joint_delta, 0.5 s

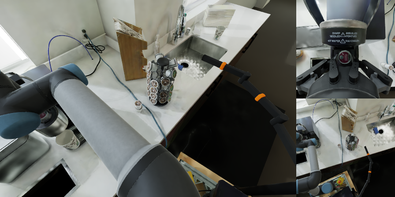R joints -189 -76 84 -114 -90 0, 666 34 325, 27 -4 -96, -15 -99 0, 46. Camera 151 1 817, 33 -47 -82, -81 -58 0

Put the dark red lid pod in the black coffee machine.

R500500500501500500514
